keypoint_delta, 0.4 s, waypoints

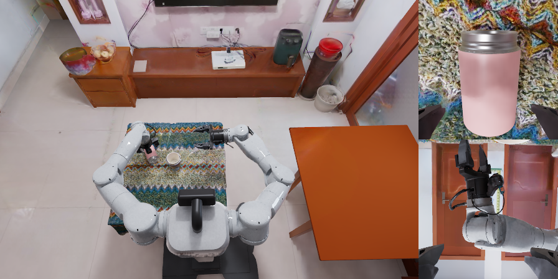R -88 1068 644, -99 12 -1, 1 0 -100, 77. L -393 1276 685, -6 99 12, -90 0 -43, 78. Camera 1362, -1 86 51, 100 1 0

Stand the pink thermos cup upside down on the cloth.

R500500500500500505500500496 L495554504496500497504501501
